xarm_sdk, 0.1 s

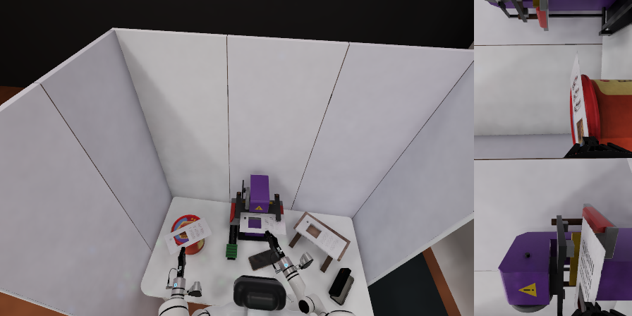R 410 -67 257, 88 48 0, -1 0 -100, 2. L 344 342 165, 100 10 0, 0 0 -100, 2. Camera -96 63 1319, 68 3 -73, 6 -100 1
right.set_servo_cartesian([409.7, -67.3, 257.3, -90.1, 0.4, -61.3])
right.set_gripper_position(27)
left.set_servo_cartesian([343.5, 341.8, 164.5, -90.2, 0.0, -84.3])
left.set_gripper_position(27)

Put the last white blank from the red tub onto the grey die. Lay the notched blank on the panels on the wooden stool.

right.set_servo_cartesian([404.3, -92.6, 258.1, -90.1, 0.2, -65.4])
right.set_gripper_position(0)
left.set_servo_cartesian([344.9, 338.5, 186.0, -90.0, 0.0, -84.5])
left.set_gripper_position(0)
